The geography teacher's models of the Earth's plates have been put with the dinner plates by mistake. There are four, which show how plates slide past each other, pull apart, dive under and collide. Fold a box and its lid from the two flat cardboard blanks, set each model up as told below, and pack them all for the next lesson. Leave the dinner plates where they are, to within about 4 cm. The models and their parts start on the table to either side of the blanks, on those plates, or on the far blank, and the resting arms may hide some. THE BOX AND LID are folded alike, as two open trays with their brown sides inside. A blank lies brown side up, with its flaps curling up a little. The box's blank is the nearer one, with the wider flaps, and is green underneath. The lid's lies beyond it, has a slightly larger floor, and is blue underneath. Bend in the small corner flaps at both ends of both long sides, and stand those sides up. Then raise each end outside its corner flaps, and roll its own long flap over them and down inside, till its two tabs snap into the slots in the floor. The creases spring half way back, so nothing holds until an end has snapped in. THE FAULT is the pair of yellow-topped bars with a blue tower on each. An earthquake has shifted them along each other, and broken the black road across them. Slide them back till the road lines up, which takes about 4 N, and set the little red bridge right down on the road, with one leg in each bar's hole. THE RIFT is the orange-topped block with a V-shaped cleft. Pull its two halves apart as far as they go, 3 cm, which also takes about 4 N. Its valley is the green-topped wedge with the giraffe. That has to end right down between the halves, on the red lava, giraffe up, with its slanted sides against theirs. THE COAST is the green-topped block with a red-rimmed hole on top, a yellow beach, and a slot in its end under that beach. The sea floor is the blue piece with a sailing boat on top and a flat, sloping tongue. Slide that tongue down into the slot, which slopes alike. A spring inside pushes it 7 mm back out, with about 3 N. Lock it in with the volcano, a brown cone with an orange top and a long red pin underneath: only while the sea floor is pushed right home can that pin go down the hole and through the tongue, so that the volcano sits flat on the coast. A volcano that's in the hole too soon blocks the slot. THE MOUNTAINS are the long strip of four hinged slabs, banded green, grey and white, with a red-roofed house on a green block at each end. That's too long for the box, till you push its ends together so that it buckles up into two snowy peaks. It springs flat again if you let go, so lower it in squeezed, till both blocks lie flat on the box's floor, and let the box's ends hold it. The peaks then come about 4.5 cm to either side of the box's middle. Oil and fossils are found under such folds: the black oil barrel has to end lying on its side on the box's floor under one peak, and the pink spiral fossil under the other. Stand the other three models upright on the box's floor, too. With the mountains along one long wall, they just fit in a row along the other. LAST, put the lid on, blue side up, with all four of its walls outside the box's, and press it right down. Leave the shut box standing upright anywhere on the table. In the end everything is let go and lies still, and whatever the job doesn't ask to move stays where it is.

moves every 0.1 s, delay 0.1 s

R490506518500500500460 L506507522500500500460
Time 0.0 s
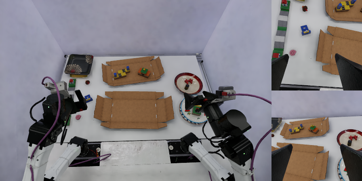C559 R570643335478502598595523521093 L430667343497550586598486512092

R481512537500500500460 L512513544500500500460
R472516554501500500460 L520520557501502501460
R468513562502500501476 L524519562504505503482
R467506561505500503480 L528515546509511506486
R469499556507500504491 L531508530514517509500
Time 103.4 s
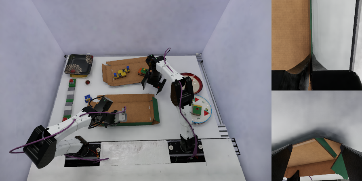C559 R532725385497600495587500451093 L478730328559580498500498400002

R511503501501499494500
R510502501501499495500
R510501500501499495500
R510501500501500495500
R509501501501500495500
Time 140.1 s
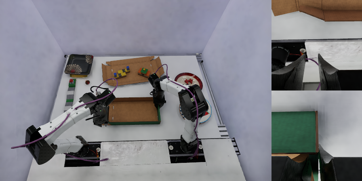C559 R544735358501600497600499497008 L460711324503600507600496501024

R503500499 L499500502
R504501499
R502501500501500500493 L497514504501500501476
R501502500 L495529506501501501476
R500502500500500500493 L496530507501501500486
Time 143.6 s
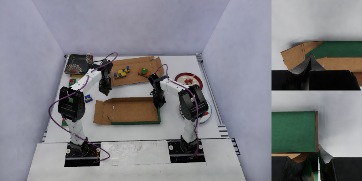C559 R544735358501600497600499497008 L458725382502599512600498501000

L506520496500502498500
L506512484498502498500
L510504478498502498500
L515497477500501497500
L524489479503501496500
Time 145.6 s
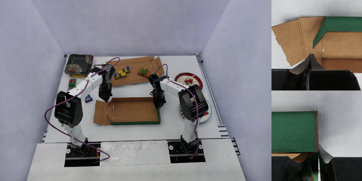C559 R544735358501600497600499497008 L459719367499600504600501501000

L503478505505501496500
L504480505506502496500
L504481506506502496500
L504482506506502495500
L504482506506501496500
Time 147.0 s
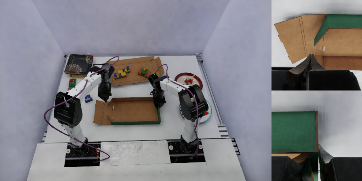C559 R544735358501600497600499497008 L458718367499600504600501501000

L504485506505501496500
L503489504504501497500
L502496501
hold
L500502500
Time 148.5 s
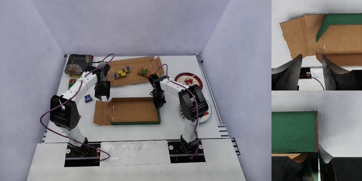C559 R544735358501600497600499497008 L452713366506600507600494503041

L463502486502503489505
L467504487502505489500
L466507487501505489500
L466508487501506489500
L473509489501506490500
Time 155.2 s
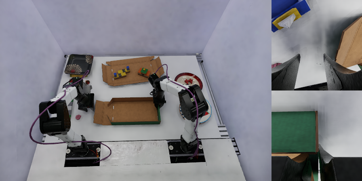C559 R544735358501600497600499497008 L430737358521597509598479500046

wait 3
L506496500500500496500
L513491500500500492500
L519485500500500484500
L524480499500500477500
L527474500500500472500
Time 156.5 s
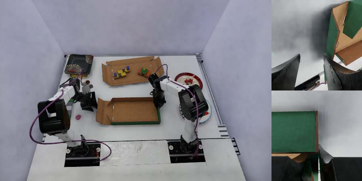C559 R544735358501600497600499497008 L442729358555583509583444501046

L530474503502501480500
L527477504501500483500
L528480503501500486500
L528481503501501487500
L528484503502500489500
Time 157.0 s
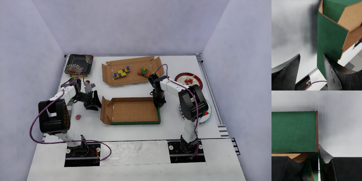C559 R544735358501600497600499497008 L450725358566574508575433501046

L528486503502500491500
L528489503502499492500
L529490503503499493500
L527491503503499493500
L525491504504499493500
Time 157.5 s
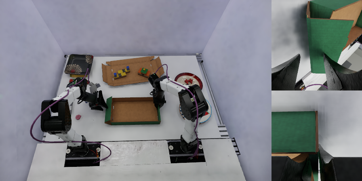C559 R544735358501600497600499497008 L457726358568573507573432502046

L522492505504499494500
L520494505504499494500
L518493505504500496500
L517493505504500496500
L517491505504500497500
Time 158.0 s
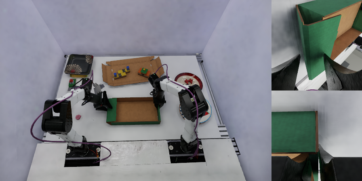C559 R544735358501600497600499497008 L464727358570571507571430502046

L516491504504500498500
L514490504503500498500
L513490504504500498500
L513489504504500498500
L513488504504500498500
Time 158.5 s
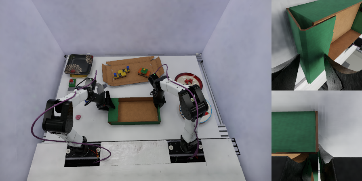C559 R544735358501600497600499497008 L469728358569572507572431502046

L514487504504500498500
L513486504504500498500
L511486504504500498500
L509486504504501497500
L509486504505501496500
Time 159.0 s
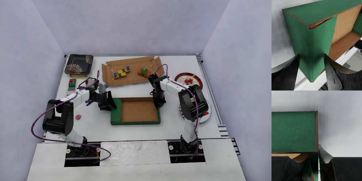C559 R544735358501600497600499497008 L470728358567574507574433503046

L509485504505501496500
L509485504505501495500
L509485504505502495500
L509485504505502495500
L509485504505502495500
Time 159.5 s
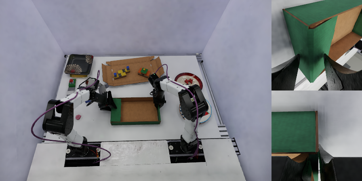C559 R544735358501600497600499497008 L470728358566575508575434503047

L509485504505502495500
L508485504505502495500
L509485504505502495500
L508486504504502495500
L508486504504502495500
L508486504504502495500
L508486504504501495500
L508486504504501495500
L508489504504501497500
L507492504504501500500
L506494504504501502500
L505496505503501504500
L506499506503501508500
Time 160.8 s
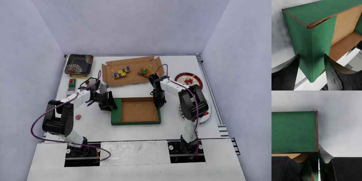C559 R544735358502600497600498498008 L471728358564576508577436502047

L506502506502501513500
R499501499 L506505506501501517500
R498501499 L505506506499500518500
R498501499 L503508506497500518500
R498501499 L503510506496499519500
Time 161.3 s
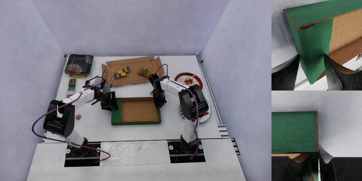C559 R544735358502600497600498498008 L472729358548588507588452499047

R498501499 L502511506496499519500
R498501499 L502512505496499520500
R498501499 L501512505496499519500
R498501499 L501513505496499520500
R497501499 L500513505496499520500
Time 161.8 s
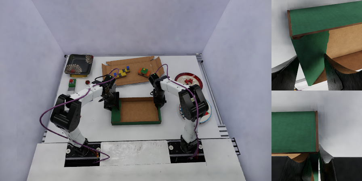C559 R544735358502600497600498498008 L473733358525597501597475499047

R498501499 L500512505496499520500
R498501499 L500509505498499514500
R498501499 L500506505499498508500
R498501499 L500504505500498504500
R497501499 L500502505500498502500
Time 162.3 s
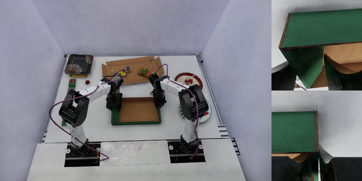C559 R544735358502600497600498498008 L473736358510599498600490499047

R497501499 L500502505
R498501499 L500502505
R498501499 L500502505
R498501499 L500502505
R497501499 L500502505
R498501499 L500502504
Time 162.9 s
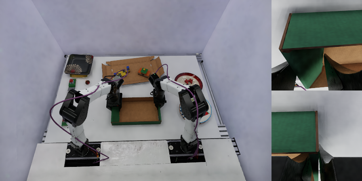C559 R544735358502600497600498498008 L473736358508600497600492500047

R498501499 L500501504
R497501499 L500500503
R498501499 L500500503
R498501499 L500500503
R497501499 L500500503
R498501499 L500500503
R498501499 L500500503
R497501499 L501500503
R497501499 L501500503
R498501499 L501500503
R498501499 L501500503
R498501499 L501500503
R498501499 L501500503
R497501499 L501500503
R498501499 L501500503
R498501499 L497500503501500501460
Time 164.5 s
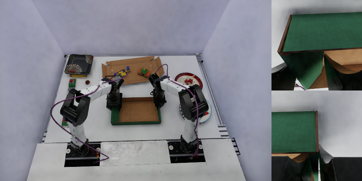C559 R544735358502600497600498498008 L473736358508600497600492501047

R498501499 L494499502501500502460
R497501499 L494498502501500501464
R494501499 L501497501501500498488
R494501499 L499497500500500498491
R494501499 L497497500500500499492
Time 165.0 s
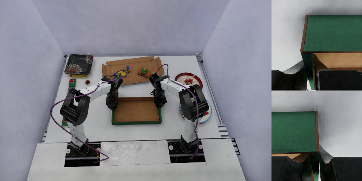C559 R545735358503600498600497497008 L469737359502600497600498501008

R494501498 L496497500500500499492
R494501498 L497497500500500499492
R494501498 L498497499
R494501499 L498497499
R494501499 L498497499
R494501498 L498497499
R494501499 L498497499
R494501498 L498497499
R494501498 L498497499
R494501498 L498497499
R494501499 L498497499
R494501499 L499497499
R494501499 L499497498
R494501498 L499497498
R494501498 L499497498
R494501498 L499497498
R494501498 L499497498
R494501499 L499497498
R494501498 L499497498
R494501498 L499497498
R494501498 L499497498
R494501498 L499497498
R494501498 L499498498
R494501498 L499498498
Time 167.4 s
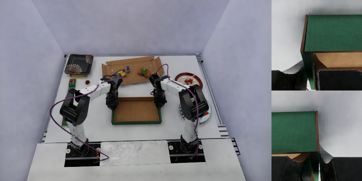C559 R545735358503600498600497497008 L469736359503600497600497501008

R494501498 L499499498
R494501498 L499500498
R494501498 L499500498
R495493489 L498492488
R495484480500500501493 L496484479
R494483469 L494483468
R494482461499500499493 L493486460
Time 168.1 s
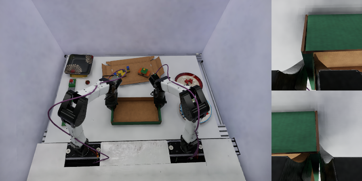C559 R544734357501600500600499497008 L468734357504600499600496501008

R498488467497500498493 L497493466497499501492
R499494468496500497493 L498501468496499501492
R500498471496500497493 L499505471495499501492
R500499468496500497493 L499507469495499501492
R501499472497500498493 L499507473496499500492
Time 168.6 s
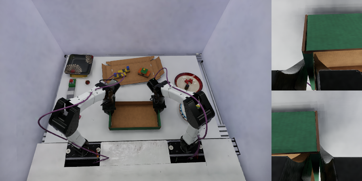C559 R542732347501600500600499498008 L465731346503600500600497501009

R501499478498501498493 L500508479497499500492
R502500481498501498493 L500509482
R502500484498501497493 L501509485497499500492
R503501486498500497493 L501510487497499500492
R503501488498500498493 L501510488497499500492
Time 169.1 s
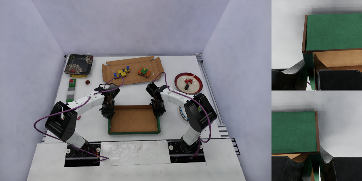C559 R541734342501600500600499498008 L465733341503600500600497502009

R503503488498500498493 L502512489497500500492
R504502489498500498493 L502511490497500500492
R503501490498500497493 L501509491497500501492
R503500491498500497493 L501507492497500501492
R503500491498501497493 L501506493497500501492
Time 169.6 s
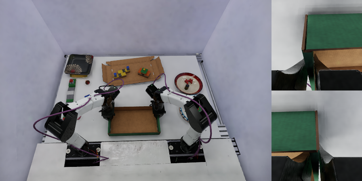C559 R541735341500600500600500499008 L465735340504600500600496502008

R503500491498501497493 L501506493
R503500491498500497493 L501505493
R504500491497500497493 L501505493
R504500491497501497493 L501506493
R504500491498501497493 L501506493
R503500491498500497493 L501505493
R503500491498500497493 L501505493
R504500491497500497493 L501505493
R504500491497501497493 L501505493
R504500491497501497493 L501505493
R503500491498500497493 L501505493
R503499491498500497493 L501505494
R503499491498501497493 L500504495
R503499492498501497493 L500504495
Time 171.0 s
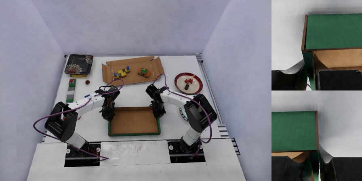C559 R541735341501600500600499499008 L465735340504600499600496502008

R503499492498501498493 L500504495
R503499492498501498493 L500504495
R503499492498501497493 L500503495
R503499492498501497493 L500503495
R503499492498501498493 L500503496
R503499492498501498493 L500503496
R503499492498501498493 L500503496
R502499492498501498493 L500503496
R502498492498501498540 L500502496498500501522
R502497492498501498540 L500501496498500501522
R502497493498501498540 L499501497498500501520
R499495494498501499526 L495501499499499503500
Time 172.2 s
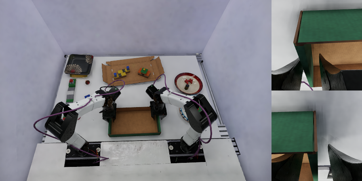C559 R542735340502600500600498499048 L467735338507600498600493500029

R499481494498501499522 L493487501499498504500
R499467494498501500513 L492473501499498504500
R498452494 L493459502500498504500
R496440497 L492448502501498503500
R496434497 L490445499500498504500
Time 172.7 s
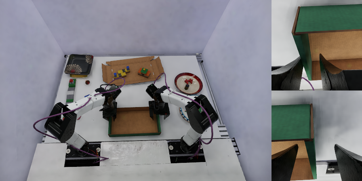C559 R542728340503600500600497499070 L468727340508600499600492501029

R499436493 L488445495499499505500
R499450513499492506500 L497460516505499501500
R498462536501483513500 L506474536513500496500
R495472556504476518500 L514485555520500492500
R493481567505471521500 L521490570525501489500
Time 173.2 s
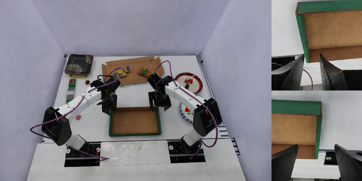C559 R542713351494600505600505506070 L472713345514599507599486499029

R486486569508467522500 L526492582529500487500
R482487572512465524500 L530492588530500487500
R479485575517465524500 L531493591531500487500
R479484577520466523500 L532491593531500487500
R478484579523466522500 L532488595533500487500
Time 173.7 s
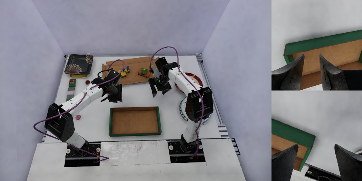C559 R542713376475596509591521536070 L482713367528591531596473493029

R478484579526466521500 L532485597534499487500
R478484580528467519500 L532483597535499487500
R479483580529468518500 L532480598535498487500
R478484580530470516500 L531479599535497487500
R478486579530472515500 L530477599535497488500
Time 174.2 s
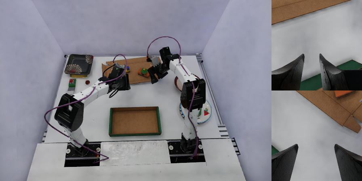C559 R539715409452585523567518572070 L496714396542571557590462480029

R480502565526476513500 L529476598535496488500
R481516555523479511500 L527475596534496489500
R484512533516484509500 L524483591533495489500
R485500521512489509500 L520490586531495490500
R487487511508492508500 L508490564524494493500
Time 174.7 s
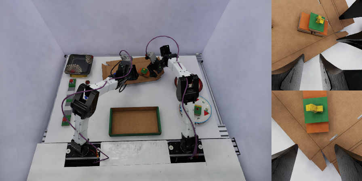C559 R537725427443576529551505586070 L510716423551545573585458467029

R488481507506494508500 L498485545518494495500
R489483503504495507500 L491475530514494497500
R490484502503495507500 L489468527513494497500
R490484502503496507500 L488472524511494498500
R490484501502496507500 L487476523510494498500
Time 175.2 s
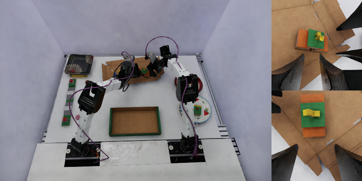C559 R537724429441575531549503587070 L513718428552538576583458464029

R490485501502496507500 L487477522509494499500
R491485500502496507500 L487478522509494499500
R491485500502496507500 L487479521508494499500
R491485500502496507500 L487479521508494499500
R491485500501496507500 L487479521508494499500
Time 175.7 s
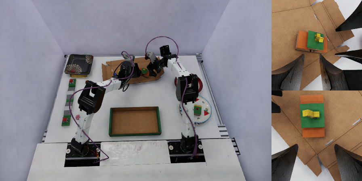C559 R536724429441574531549502587070 L513717428552538576583458464029

R491485500501496507500 L487479521508494499500
R492486500501496506500 L487479521508494499500
R492486500502497506500 L488481519508494499500
R493487500502497505500 L491487514506495500500
R493487501501497505500 L496495506503497500500
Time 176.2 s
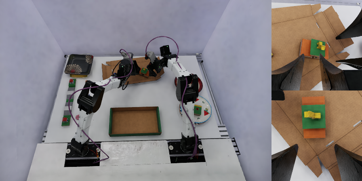C559 R536724429440573531548503588070 L510712433549532581584459465029

R493487500501497505500
R493487500501497505500
R493487500501497505500
R493487500501497505500
R493487500501497505500
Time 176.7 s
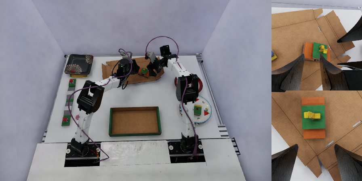C559 R535724429439573531548503588070 L509712434548531582585459465029

R494488500501498504500
R496489501501499503500
R498492501
R499493501
R500493501
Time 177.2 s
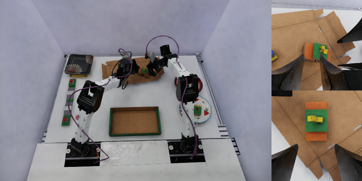C559 R534722429436571530546505589070 L509712434548531582585460466029

R500493501
R498503502 L504508504500501500470
R495512502501499501500 L507514509500501500470
R493519503 L510520512500501500481
R491525503 L510526511
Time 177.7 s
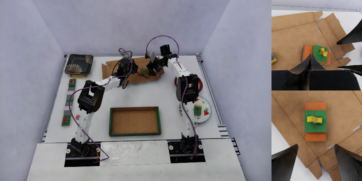C559 R534722430435570531546503589070 L510712437548529583584459465000

R493526500 L507524507
R493529499 L506519504
R492529498497499500500 L506513503
R492525498 L505508502
R492524497497499500500 L504509501
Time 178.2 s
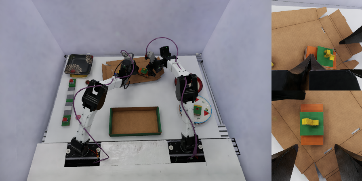C559 R533726432435569532546502589070 L512719439548531582585460466000

R491523496497499500500 L504511500
R490521497 L503512499
R489522496 L503514499
R488525496497499500500 L503515498
R489524495497500500500 L503514498
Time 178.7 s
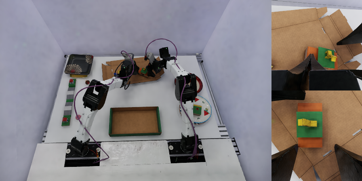C559 R533729433435569532546502589070 L512721440548530582585460465000

R490522494497500500500 L502513498
R492519494496500500500 L502511497
R493516494496500499500 L502510497
R493515494496500499500 L502510497
R493514495497500500500 L502510497
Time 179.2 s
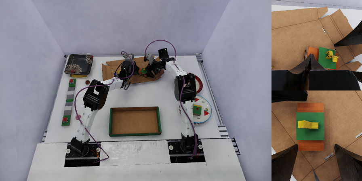C559 R532731433435569532545502589070 L512721440548529583585459465000

R493513495497500500500 L502510497
R493513495497500500500 L502510497
R493513495497500500500 L502510497
R493513495497500500500 L502511497
R493513495497500500500 L502510497
R494513495497500499500 L502510497
R495511495497500499500 L502508497
R498508496 L502506497
